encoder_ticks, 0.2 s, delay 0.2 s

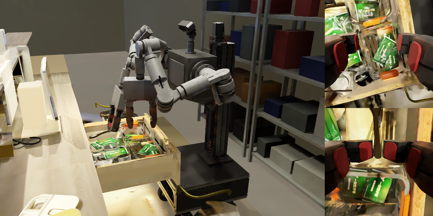R joints 24 114 -28 -62 -67 -67 -101, 574 -67 -96, 28 -1 -96, -1 -100 0, 3. L joints -161 -91 133 -97 -76 125 20, 438 169 30, -7 -21 -98, -95 31 0, 106. Torso joints 371. Base. Camera 832 1625 676, -31 -89 -34, -94 33 0
2325,3348,1725,1347,1286,1289,902,3,222,1016,3562,941,1181,3474,2279,106,371,0,0,2048

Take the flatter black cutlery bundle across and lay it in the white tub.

2251,3344,1718,1347,1217,1310,933,0,222,1016,3562,941,1181,3474,2279,106,371,0,0,2048
